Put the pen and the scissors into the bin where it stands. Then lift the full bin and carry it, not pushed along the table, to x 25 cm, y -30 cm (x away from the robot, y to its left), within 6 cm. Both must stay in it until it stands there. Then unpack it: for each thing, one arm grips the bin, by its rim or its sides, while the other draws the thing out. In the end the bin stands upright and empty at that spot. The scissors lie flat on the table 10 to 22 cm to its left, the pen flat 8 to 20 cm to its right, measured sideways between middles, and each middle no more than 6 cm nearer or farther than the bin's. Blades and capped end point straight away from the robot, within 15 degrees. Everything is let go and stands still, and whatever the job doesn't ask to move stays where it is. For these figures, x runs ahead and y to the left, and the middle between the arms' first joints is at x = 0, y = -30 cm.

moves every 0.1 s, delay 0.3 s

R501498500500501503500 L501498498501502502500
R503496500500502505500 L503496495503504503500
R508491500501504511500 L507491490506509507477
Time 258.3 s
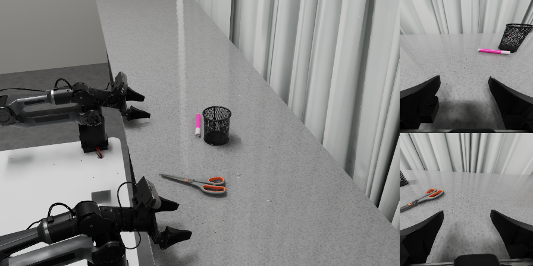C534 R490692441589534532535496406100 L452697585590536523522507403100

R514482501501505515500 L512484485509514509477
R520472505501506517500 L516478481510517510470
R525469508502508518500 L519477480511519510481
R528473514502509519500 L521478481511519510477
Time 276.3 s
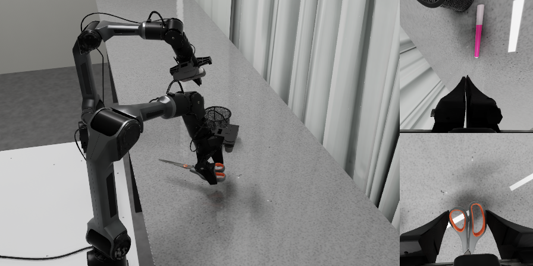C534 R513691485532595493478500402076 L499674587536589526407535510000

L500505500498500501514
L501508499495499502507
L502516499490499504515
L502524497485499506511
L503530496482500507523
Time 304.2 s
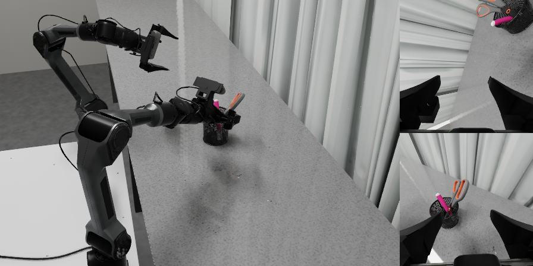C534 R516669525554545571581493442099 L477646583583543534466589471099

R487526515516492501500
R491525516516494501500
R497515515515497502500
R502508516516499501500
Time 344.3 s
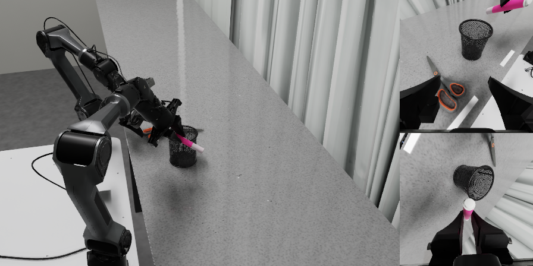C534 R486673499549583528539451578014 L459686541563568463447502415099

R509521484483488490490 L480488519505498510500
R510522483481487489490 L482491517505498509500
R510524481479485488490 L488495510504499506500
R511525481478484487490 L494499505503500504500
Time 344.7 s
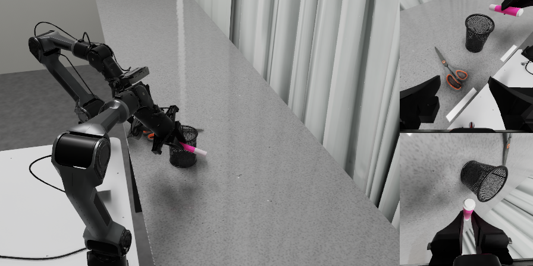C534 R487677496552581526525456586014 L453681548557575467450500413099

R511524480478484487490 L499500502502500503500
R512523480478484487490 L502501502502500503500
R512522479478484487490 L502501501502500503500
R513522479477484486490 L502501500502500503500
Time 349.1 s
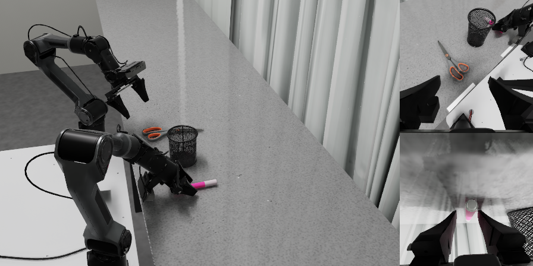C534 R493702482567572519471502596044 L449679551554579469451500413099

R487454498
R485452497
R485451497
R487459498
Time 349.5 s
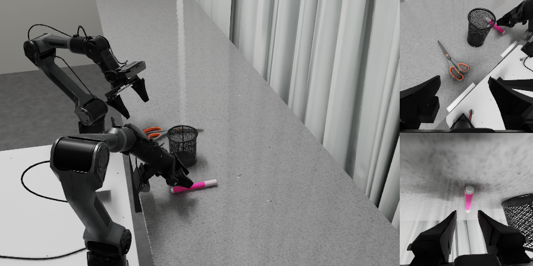C534 R490690482567572518472502596044 L449679551554579469451500413099

R490467499
R495480501
R498488502
R499492504502497499500
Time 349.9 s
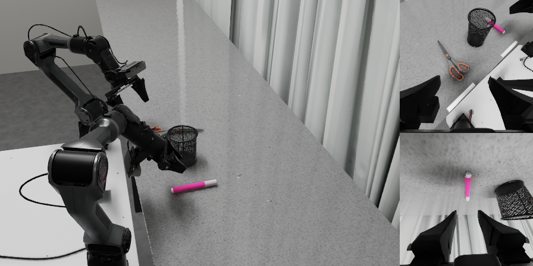C534 R486679480567572517472502596044 L449679551554579469451500413099

R499493505502497499500
R500493505502497499500
R500493505502498499500
R500494505
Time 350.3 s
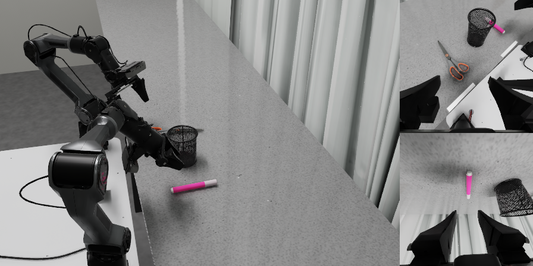C534 R486678480566573517472503596044 L449679551554579469451500413099

R500496504
R500498502
hold
hold
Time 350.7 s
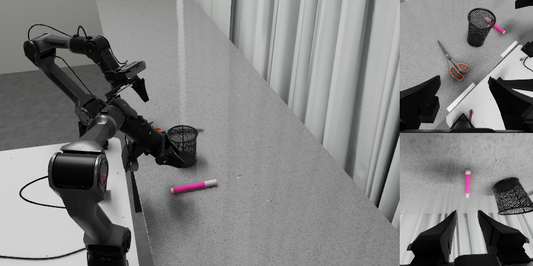C534 R485677481566572519471502596044 L449679551554579469451500413099

hold
hold
hold
hold
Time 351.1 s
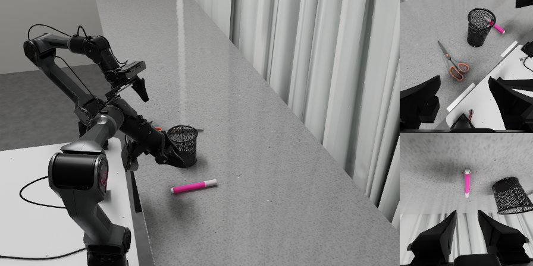C534 R485677481566572519471501596044 L449679551554579469451500413099

hold
hold
hold
hold
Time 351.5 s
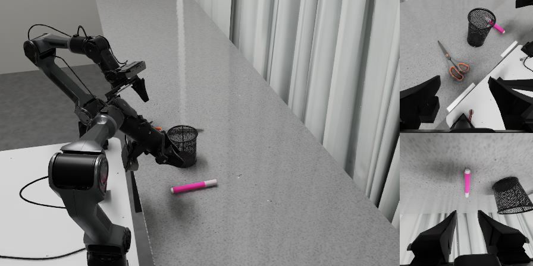C534 R485676481567572519471502596044 L449679551554579469451500413099

hold
hold
hold
hold
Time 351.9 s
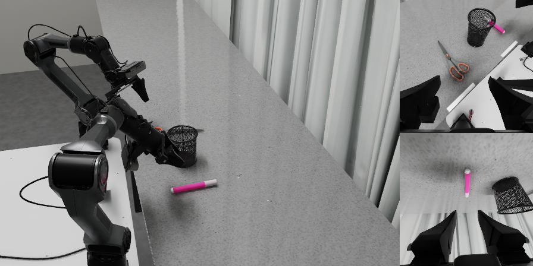C534 R485676481567572519471502596044 L449679551554579469451500413099

done
